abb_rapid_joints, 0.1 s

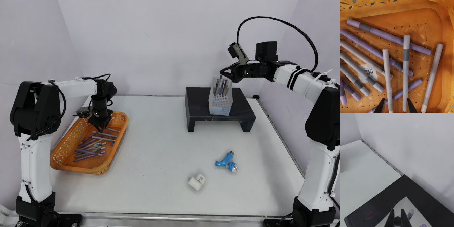R joints 9 114 106 -20 -37 -19, 544 -218 300, 61 70 -38, 76 -65 2, 7. L joints -13 121 97 -68 -9 -89, 390 339 71, -1 17 -99, 97 -23 -5, 25. Camera -169 10 668, 75 1 -66, 2 -100 1
T_ROB_R: MoveAbsJ [8.6,114.3,106.5,-20.0,-36.9,-18.8], vmax, fine, tool0;
T_ROB_R: g_MoveTo 7.4;
T_ROB_L: MoveAbsJ [-13.1,121.4,97.0,-68.4,-9.0,-89.5], vmax, fine, tool0;
T_ROB_L: g_MoveTo 25.5;

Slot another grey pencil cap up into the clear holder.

T_ROB_R: MoveAbsJ [8.6,116.9,107.0,-21.0,-36.8,-19.0], vmax, fine, tool0;
T_ROB_R: g_MoveTo 0.0;
T_ROB_L: MoveAbsJ [-13.2,123.6,93.8,-61.0,-9.0,-90.1], vmax, fine, tool0;
T_ROB_L: g_MoveTo 25.6;
